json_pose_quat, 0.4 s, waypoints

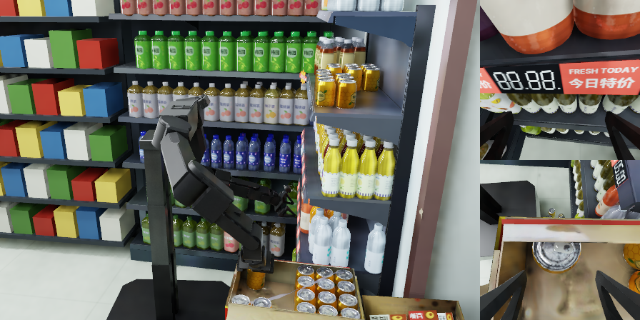R 432 -422 -524, 8 61 -79, 99 -11 1, 76. L 616 276 -643, 86 9 -51, 0 -98 -18, 99. Base. Camera 421 -1653 324, -4 94 -34, 100 4 0
{"right": {"position": [0.432, -0.422, -0.524], "rotation": [0.213, -0.703, -0.632, -0.248], "gripper": 0.076}, "left": {"position": [0.616, 0.276, -0.643], "rotation": [0.077, -0.868, 0.043, -0.489], "gripper": 0.099}, "base": [0.000, 0.000, 0.000]}

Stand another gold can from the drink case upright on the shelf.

{"right": {"position": [0.434, -0.395, -0.532], "rotation": [0.213, -0.705, -0.632, -0.241]}, "left": {"rotation": [0.078, -0.867, 0.042, -0.490]}}
